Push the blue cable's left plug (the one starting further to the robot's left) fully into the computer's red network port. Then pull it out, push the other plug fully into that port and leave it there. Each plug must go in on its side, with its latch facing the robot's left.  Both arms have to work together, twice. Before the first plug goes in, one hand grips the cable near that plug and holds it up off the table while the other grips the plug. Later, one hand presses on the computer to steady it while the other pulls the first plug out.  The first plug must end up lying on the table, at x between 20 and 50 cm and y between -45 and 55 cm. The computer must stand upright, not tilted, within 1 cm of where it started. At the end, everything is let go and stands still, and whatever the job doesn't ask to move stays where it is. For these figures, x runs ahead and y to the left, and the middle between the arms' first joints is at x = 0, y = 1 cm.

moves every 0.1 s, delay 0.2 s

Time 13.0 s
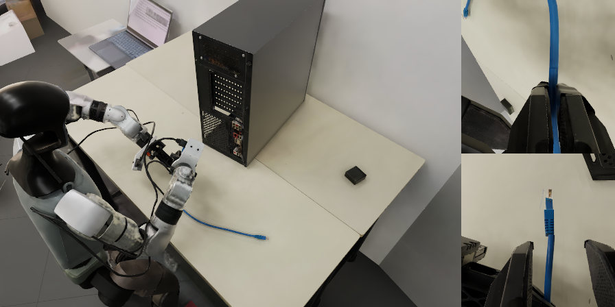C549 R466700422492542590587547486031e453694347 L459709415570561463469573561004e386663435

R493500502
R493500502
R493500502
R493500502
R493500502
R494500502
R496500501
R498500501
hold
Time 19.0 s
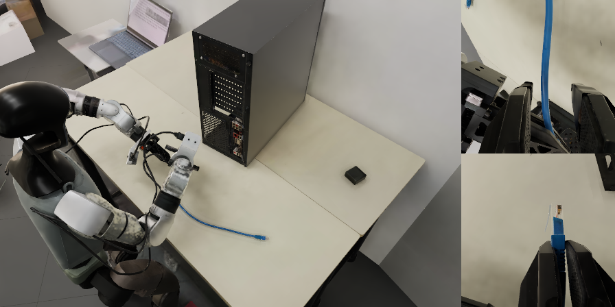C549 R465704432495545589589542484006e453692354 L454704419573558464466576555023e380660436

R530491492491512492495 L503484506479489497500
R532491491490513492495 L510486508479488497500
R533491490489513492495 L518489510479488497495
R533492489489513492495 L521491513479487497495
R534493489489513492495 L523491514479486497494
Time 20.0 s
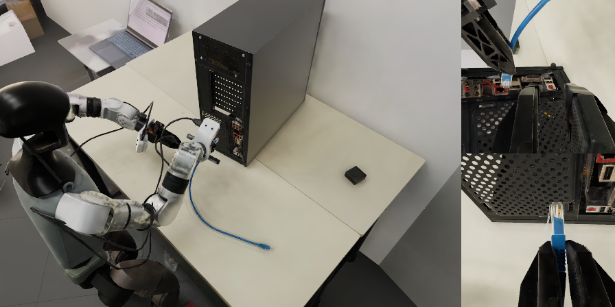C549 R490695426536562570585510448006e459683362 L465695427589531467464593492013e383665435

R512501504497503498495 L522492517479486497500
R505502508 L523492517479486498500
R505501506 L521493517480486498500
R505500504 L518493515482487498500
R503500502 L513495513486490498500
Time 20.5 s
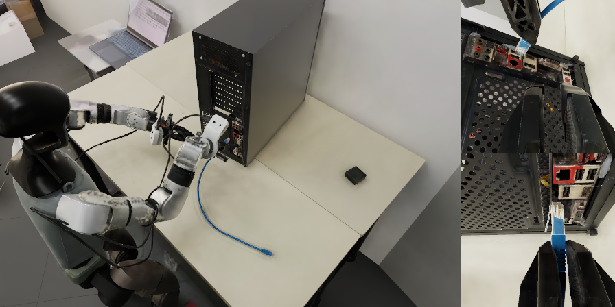C549 R496695427542564565582504443006e462679363 L475692432595519477472586458010e389669433

R503499501 L511496511487491498500
R503498500 L509497509488492498500
R502498500 L508498509489492499500
R502498500 L506498507491494499500
R502499500 L506499507490493499495
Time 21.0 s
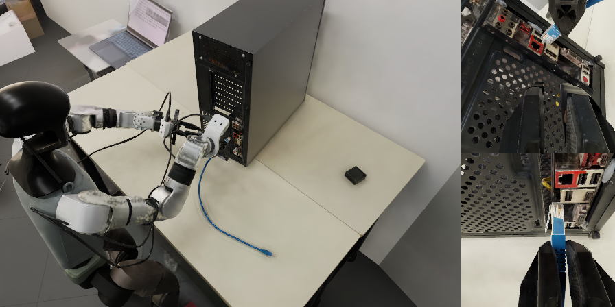C549 R497695427542564564582504443006e463678364 L480691437598514487481577439010e393672431

R502498500e505496497 L505499507488492498495
R502498500e505496497 L504499505490494499500
L504498503493496498496
R498499503 L503498501494497499500
L503499501496498499500
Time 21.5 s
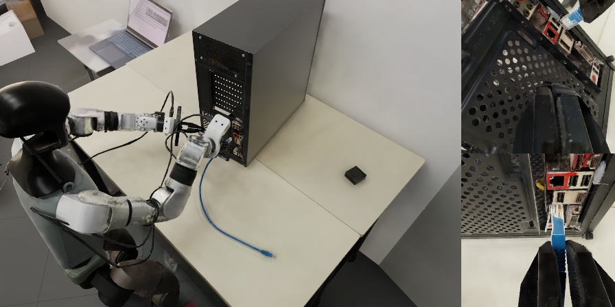C549 R498695427543564564581503442006e464677363 L481691439599512494488569429000e394673430

L501499502
hold
hold
hold
hold
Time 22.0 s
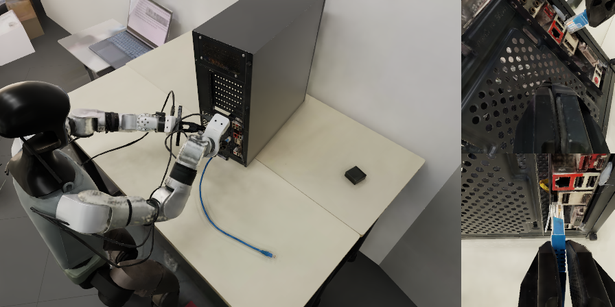C549 R497695428543564564582503442006e464677363 L482691440599511496490566426000e394674430

hold
R501500500
R502500500
R504501501500501499495
R505502501
R507502501500501497495
R507502501500501497495
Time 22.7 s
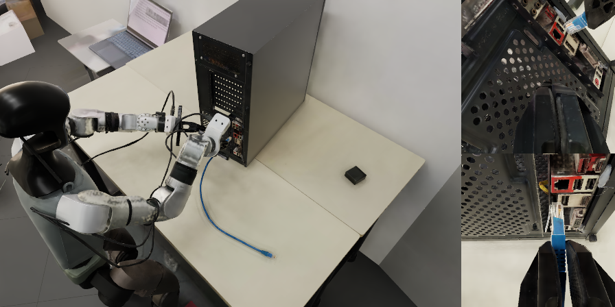C549 R498695428543563564581504442006e464677363 L482690440599510496490566425000e394674430

R507501501
R505501501
R504500501
R504500500
R503500500
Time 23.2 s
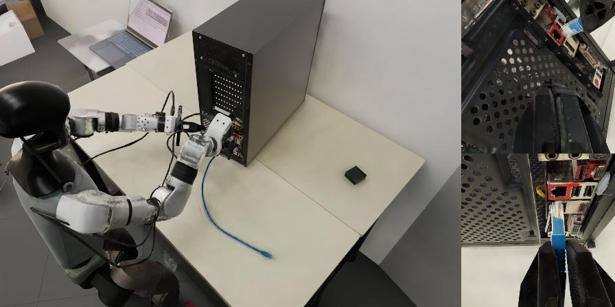C549 R499696429544562564581502441006e464676363 L482691440599510496490566425000e394674430

R502500499
R502499499
R502499499
R502500499
R502500499
R502499499
R502499499
R502500499
R502500499
R502500499
R502500499
R502500499
R502500499
hold
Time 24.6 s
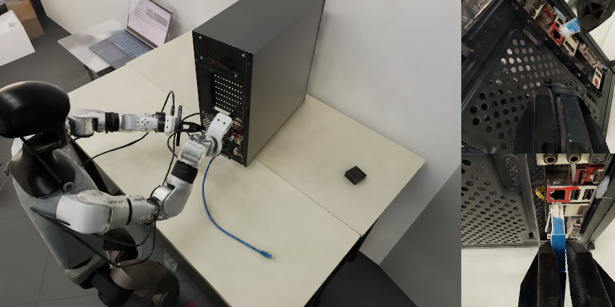C549 R500696429545562564581502441006e464676363 L482691440599510496490566425000e394674430

hold
hold
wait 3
R501500501
R502500501
R502500502
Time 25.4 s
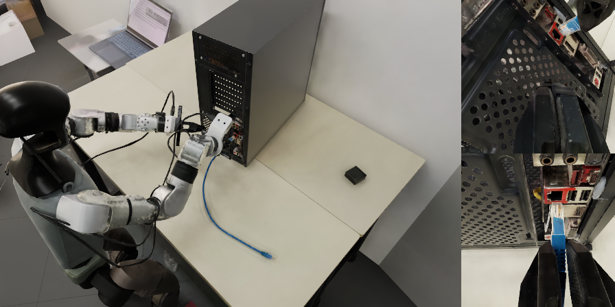C549 R500696429545562564581502441006e464676363 L482691440599510496490566425000e394674430

R502499502
R501499502
R501500502
hold
hold
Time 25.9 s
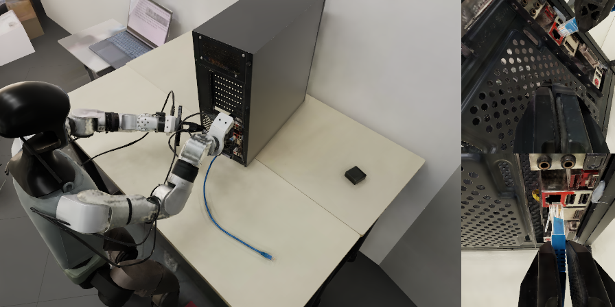C549 R501696430545563564581502441006e464675364 L482691440599510496490566425000e394674430

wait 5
R500499501
hold
R500499502
R500500502
R501500503
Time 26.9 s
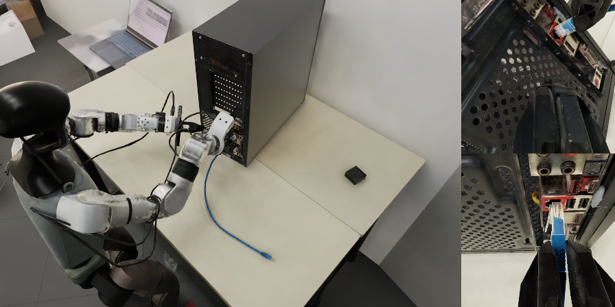C549 R501695430545562564581502441006e464674364 L482691440599510496490566426000e394674430

R500501503
R501501503
R501500503
R501500503
R501500503
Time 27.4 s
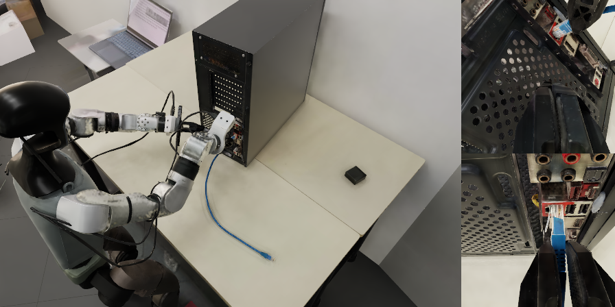C549 R502695431545562564581502441006e464673365 L482691440599510496490566426000e394674430

R500500502
hold
hold
hold
R500500501 L501500502499498501500
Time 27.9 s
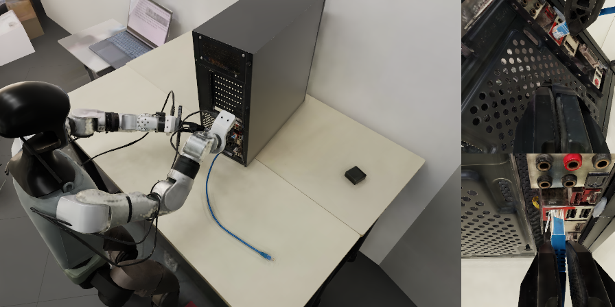C549 R502695432545563564581502441006e465673365 L482691440599510496490566426000e394673430

R500500502 L503501505498497502500
R501500503 L506502510497494504500
R501500503 L507502514496492505500
R501500503 L505503512497494504500
R501499503 L504503511497494503500
R502499504 L504502510497495503500
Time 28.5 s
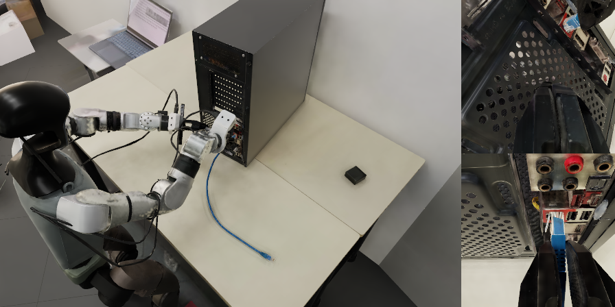C549 R503696432545563563581501441006e464672366 L484691443599515502493563423000e396673430

R502500504 L504501511497495503500
R501500503 L503501508498496503500
L503502507499497502500
R501500502 L503502506
R500500502 L503501506
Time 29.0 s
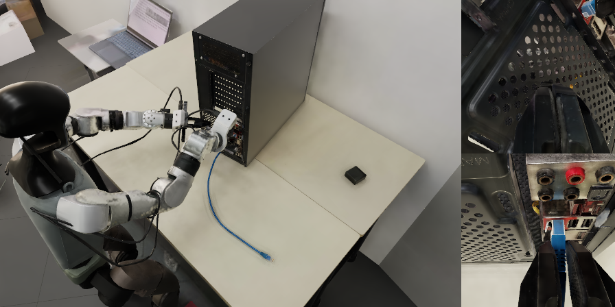C549 R503696433545562564581502441006e464671367 L486691446598518508495560421000e398672429

R500500501 L503499506
L502499504
L502499503
L500499503
L500500502
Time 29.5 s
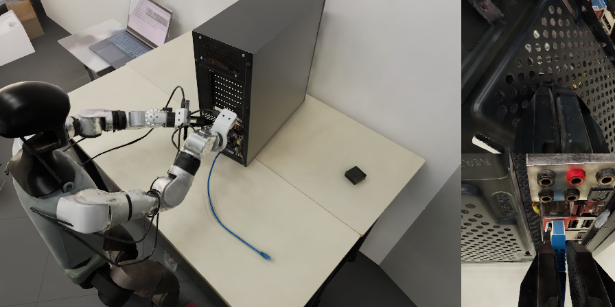C549 R503696433545563563581501441006e464671367 L487692448598518508495560420000e401672428

L500499502
L500499502
L500499502
L500499502
L501499502
L500500502
L500499502
L501499502
L501499503
R499500500 L501499503
R498500499 L501499502
R497500497 L501499502
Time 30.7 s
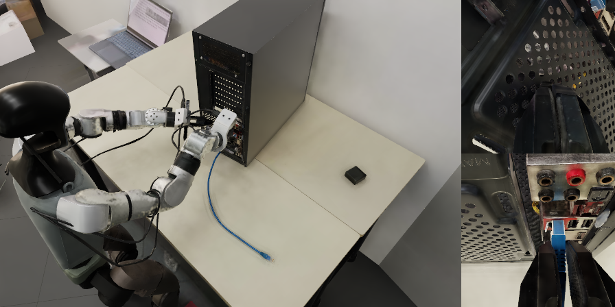C549 R503696433545563563581501441006e464671367 L487692448598518507494560420000e401672428

R496499495 L501499503
R495499494 L501500503
R494499492 L501500503
R494499492 L501499502
R491500490 L501499502
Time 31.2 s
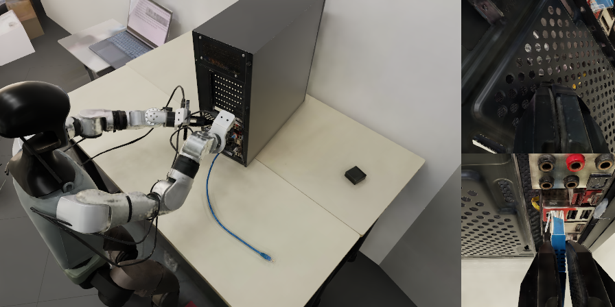C549 R502695431546562563581500441006e464674365 L487692448598518507494560420000e401672428

R490500488 L501499503
R484504489500497503495 L501500503
R478506491500495505495 L501499503
R469511495500491509495 L501499502
R462515500500488511495 L501499503
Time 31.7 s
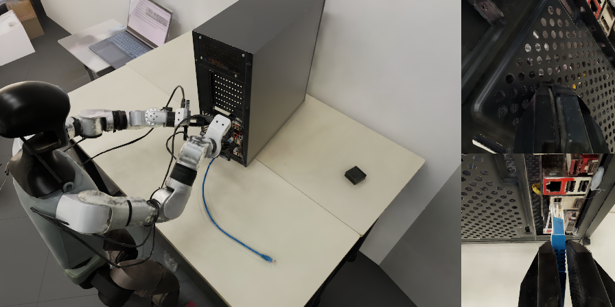C549 R498696427544563564582502442006e463678362 L487692448598518507494560420000e401672428

R459518503499486513495 L501499503
R457519505499485514495 L501499503
R467515503499488511495 L501499502
R465516503498488511495 L497499502
R461518504498486512495 L494499502
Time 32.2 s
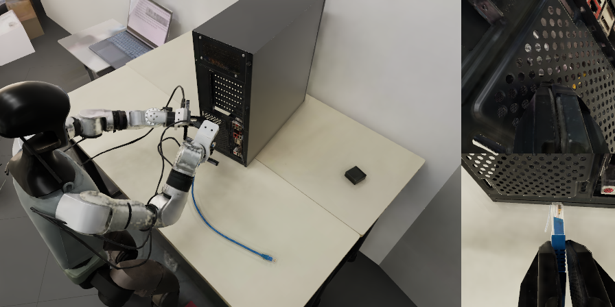C549 R483702428523569569589515457006e462681361 L487692448598518507494560420000e400672428

R466517503498488511495e502501495 L494500501
R466519502498488512495e502501495 L488502499499499501514
R461520503498487513495 L482504497498500502506
R466516503498489512495 L483503498
R466517502498489512495 L477503495496502503500
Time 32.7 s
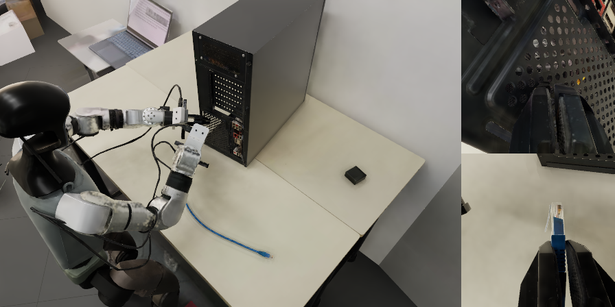C549 R470708429501571570592526472006e461682360 L483691449598519509496560420007e396671430

R464519502498488513495 L468503498493502505507
R470514503499491510495 L471503499494502505508
R479515500498494507495 L473501496492503505520
R483514500499495506495 L469501499490504507516
R484515500499495506495 L464501505489503508509
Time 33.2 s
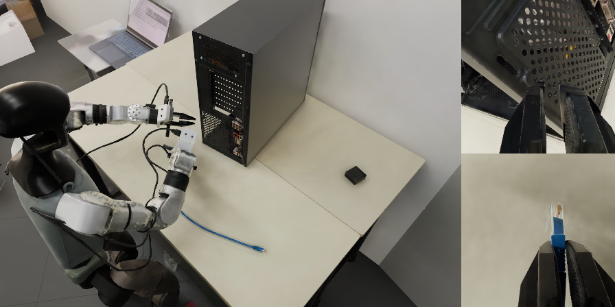C549 R458713431482572567591538484006e460683361 L472692448597525505491554416016e383669434

R488515499499496505495 L464501503488504508519
R492514499499498504495 L462501503487504508518
R495513499499499503495 L461501506488503508510
R497513498 L462500504487503508518
R497512498 L463500504487504508517
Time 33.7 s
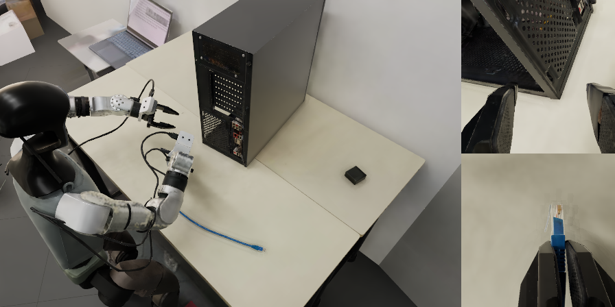C549 R454718431476571566590542489006e459684361 L455693452592538496481538410042e372664435

R497511498 L464500505488503508510
R497508498 L475500504492502505500
R496507498 L478500505494501504513
R496505498 L480501504494501504512
R496505498 L479501506494500504507
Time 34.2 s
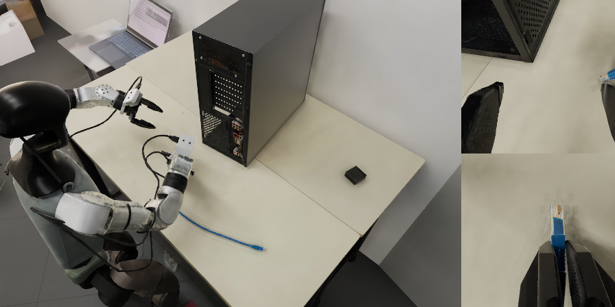C549 R455721431476571566590542489006e459684361 L442693452588545485472522406064e365659434

R497505498 L483501506495500504500
R497505498 L485501506496500503500
R497504498 L487501505497499503500
R497503498 L488500505498499502505
R496503498 L488501504498499503505
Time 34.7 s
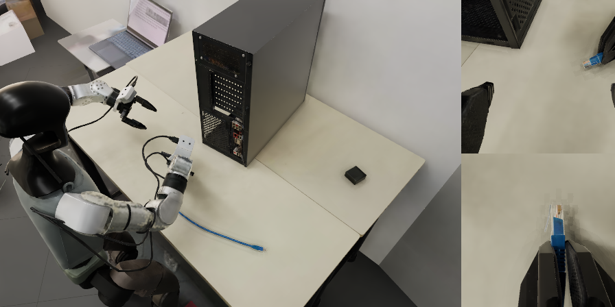C549 R454722431475571566590542489006e459684361 L436693453585548480470515406071e363658433

R496503498 L488502504497499503500
R497503498 L488501505497499503500
R497503498 L491502505
R497503498 L493502504
R497503499 L495501504
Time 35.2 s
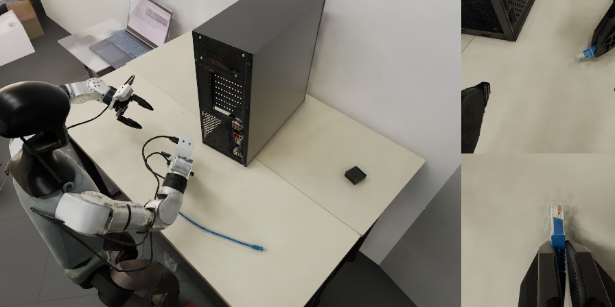C549 R454722431475571566590542489006e459684361 L433693454584550478468511406075e363657433

R497503498 L496501503
R497503498 L496501503
R497502499 L496501503
R497502498 L496501503
R497502498 L496501503
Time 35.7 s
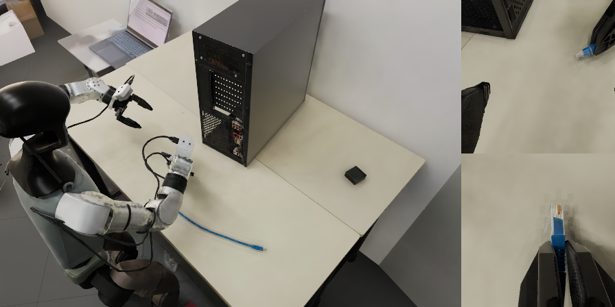C549 R454722431475571566590542489006e459684361 L433693454584550478469511406075e363657433

R497502499 L496501503
R497502499 L496501503
R497502498 L497501503
R497502498 L497501502
R497502499 L497501502
R497502499 L497501502
R497502498 L497501502
R497502498 L497501502
R497502499 L497501502
R497502498 L497501502
R497502498 L498501502
R497502499
R497502499
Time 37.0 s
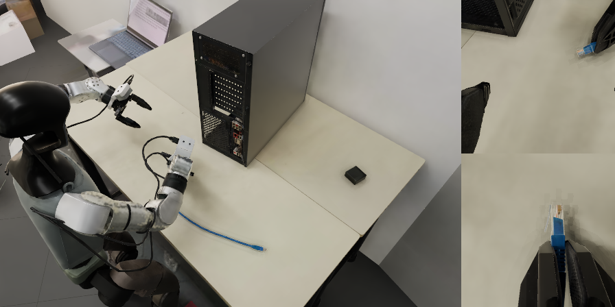C549 R454722431475571566590542489006e459684361 L432693455584550478469510405075e362657433

R497502498
R497502498
R497502498
R497502498
R497502498500500502519
R497502499500500502519
R497502499500500502514
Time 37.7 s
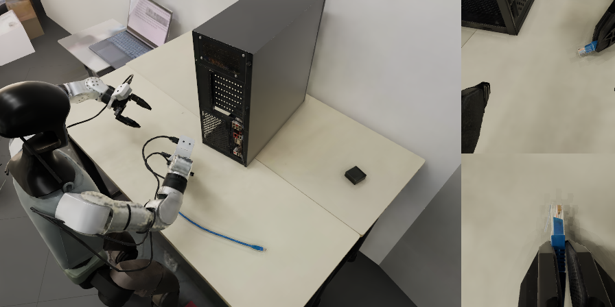C549 R454722431475571566590542489010e459684361 L432693455584551479470510405075e362657433

R498502499
R497502498
R497503498
R498503498
R498500497
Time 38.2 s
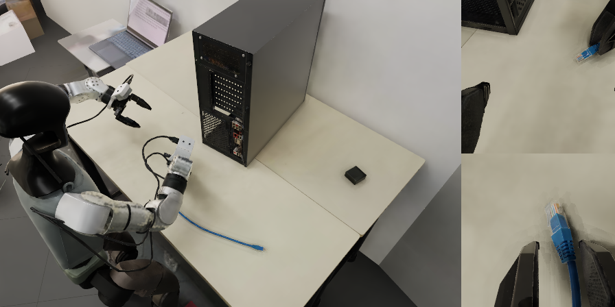C549 R454722431475571566590542489024e459684361 L432693455584551479470510405075e362657433

R499497496
R500491492
R501485490
R505481489500504501500
R510480488499507500500
R519482488499512498500
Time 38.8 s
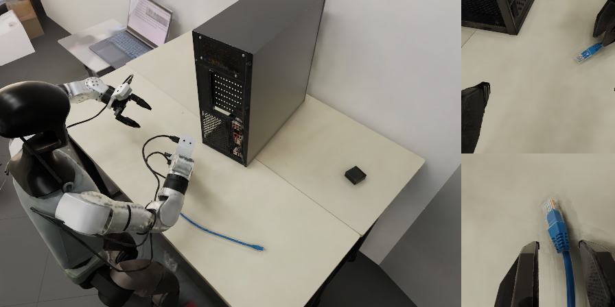C549 R456718429478572566591540487024e460684359 L432693455584551479470510405075e362657433

R527484489500515497500
R532488489500518495500
R534489490500520494500
R536491488499521494500e501502492
R538492487499521493500e503501491
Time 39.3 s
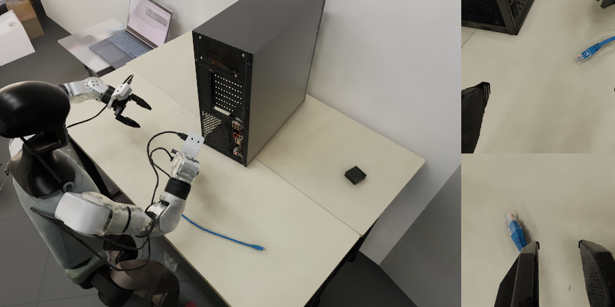C549 R469712425500574568589531466024e460685357 L432693455584551479470510405075e362657433

R538494485500521494500
R536495486500521494500
R525497489500515496500
R526497487500515495500
R530498483499517494500
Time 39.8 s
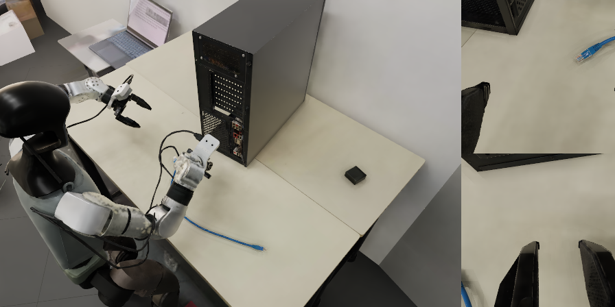C549 R485708420529573562578521440024e460686355 L432693455584551479470510405075e362657433

R523499486499513496500
R524500482499515495500
R528501477499517494500
R534501471499522492500
R534500469499522491500
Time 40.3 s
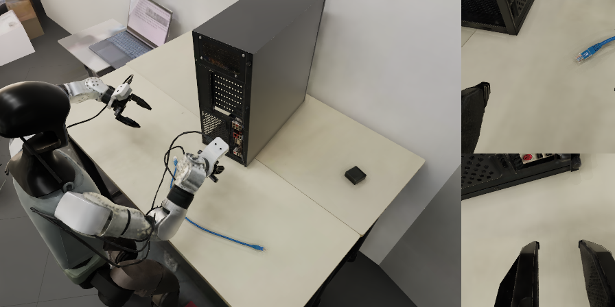C549 R496708413547570553564514425024e460687353 L432693455584551479470510405076e362657433

R522501477499515494500
R519501476499515494500
R521502470499517493500
R516503475499514495500
R514503473500514494500
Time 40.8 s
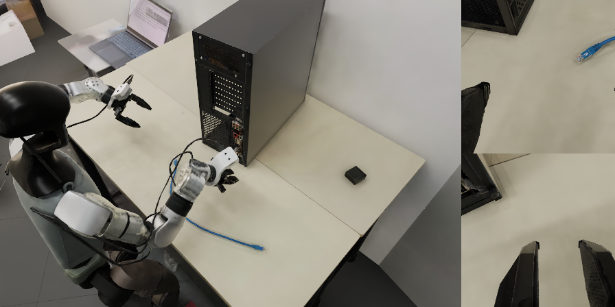C549 R507708403567565537544506410024e458690350 L432693455584551479470510405076e362657433

R515504466499517493500
R511504471499514494500
R510503471499515494500
R510505465499517493500
R508505470499514495500
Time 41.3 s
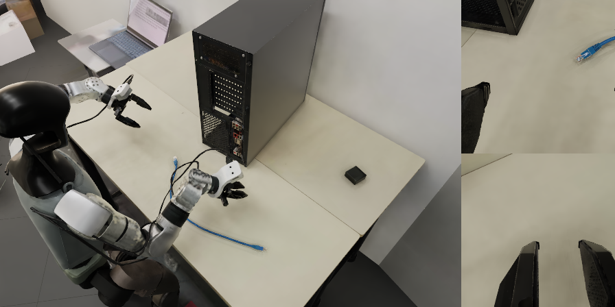C549 R513709392578558521525502403024e455693345 L432693455584551479470510405076e362657433

R507504468499515494500
R506505463499516493500
R504506467499514494500
R503504468499514494505
R500505469499514494505
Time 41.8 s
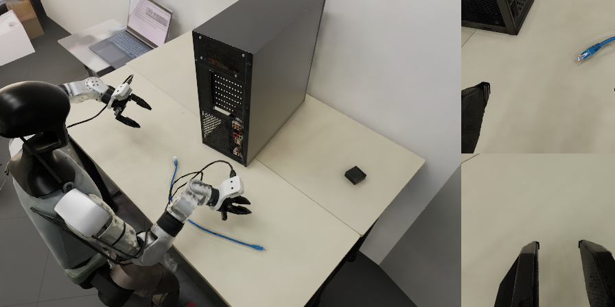C549 R516711377586551502502500400024e451696341 L432693455584551479470510405076e362657433

R499507466499514494500
R500504477499509496500
R500503481499508497500
R499504482499507497500
R498506480498508498500
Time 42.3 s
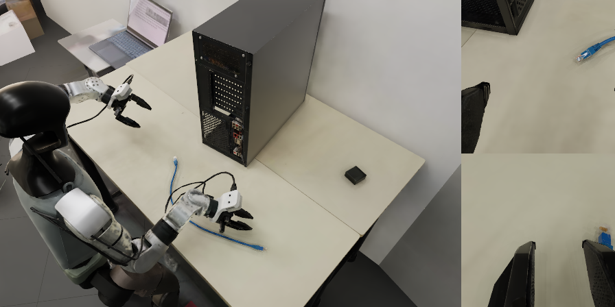C549 R517712368589545488487500401028e447698338 L432693455584551479470510405076e362657433

R498506482498507498500
R498506484498506499500
R498506486498504499500
R498506487498504500500
R498507487498504500500
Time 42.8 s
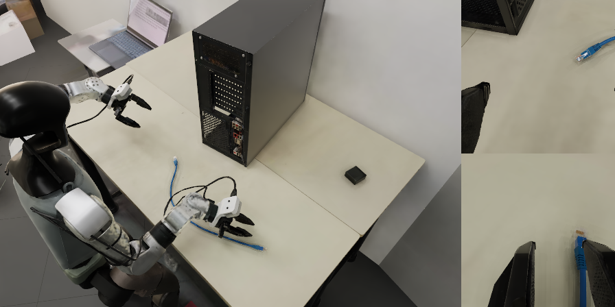C549 R517713363589541481478501402028e445698338 L432693455584551479470510405076e362657433

R498507486498505500500
R497506488498504500500
R497505491498502500500
R497505493
R498505495
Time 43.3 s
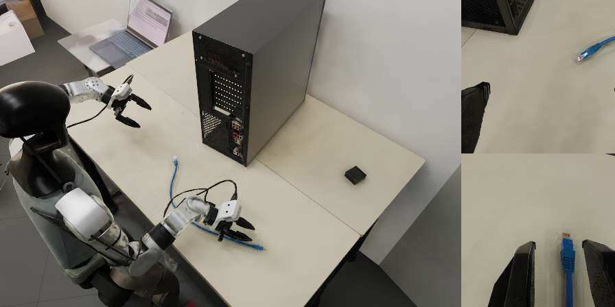C549 R517713360589540477474501403028e444699337 L432693455584551479470510405076e362657433

R498504496
R498504496
R498504496
R498504496
R498504496
R498504497
R499502498
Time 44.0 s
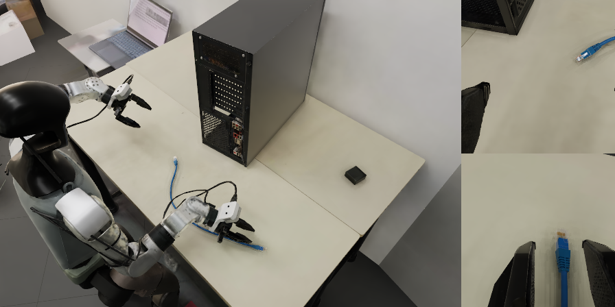C549 R516714359589540476474500404028e444699337 L432693455584551479470510405076e362657433

R499501499
R499502499
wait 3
R500502499
R500502499
R502504499502500500500
R503505498504500499500
R504507497505501499500
